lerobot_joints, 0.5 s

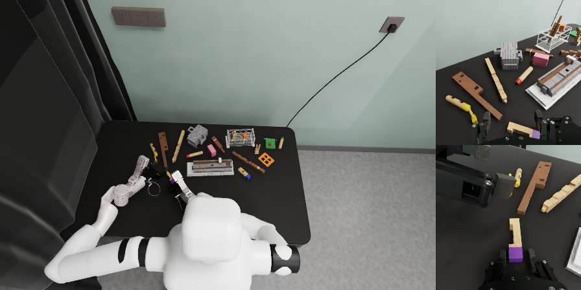R joints 29 2 -74 -80 42 23 -32, 424 209 27, 67 56 -49, 64 -77 0, 35. L joints 22 66 0 -113 -54 11 -9, 452 274 140, 78 -46 -42, -50 -86 0, 71. Camera -137 -11 1309, 53 0 -85, 3 -100 3
{"right_j1.pos": 29.4, "right_j2.pos": 2.4, "right_j3.pos": -73.6, "right_j4.pos": -80.0, "right_j5.pos": 42.1, "right_j6.pos": 22.6, "right_j7.pos": -32.2, "right_grip.pos": 50, "left_j1.pos": 22.3, "left_j2.pos": 66.4, "left_j3.pos": 0.1, "left_j4.pos": -112.9, "left_j5.pos": -53.8, "left_j6.pos": 11.1, "left_j7.pos": -8.8, "left_grip.pos": 100}

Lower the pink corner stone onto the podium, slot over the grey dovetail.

{"right_j1.pos": 29.6, "right_j2.pos": 5.0, "right_j3.pos": -75.1, "right_j4.pos": -84.6, "right_j5.pos": 44.4, "right_j6.pos": 23.4, "right_j7.pos": -34.7, "right_grip.pos": 51, "left_j1.pos": 22.3, "left_j2.pos": 66.4, "left_j3.pos": 0.1, "left_j4.pos": -112.9, "left_j5.pos": -53.8, "left_j6.pos": 11.1, "left_j7.pos": -8.8, "left_grip.pos": 100}
